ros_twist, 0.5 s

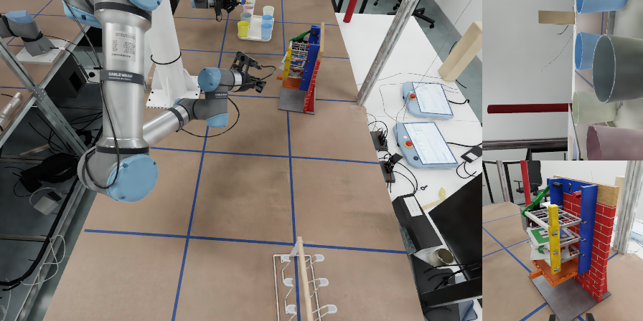R 440 -236 276, 58 65 -50, 74 -67 0, 32. L 293 787 122, 98 20 -8, -8 -1 -100, 2. Camera 403 -1124 972, -2 58 -82, 100 6 1

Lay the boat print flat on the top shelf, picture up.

right_twist: {linear: {x: 0.000, y: 0.000, z: 0.000}, angular: {x: 0.00, y: 0.00, z: 0.00}}
right_gripper: {position: 0.032}
left_twist: {linear: {x: 0.062, y: -0.209, z: 0.106}, angular: {x: 0.08, y: 0.40, z: 0.28}}
left_gripper: {position: 0.000}
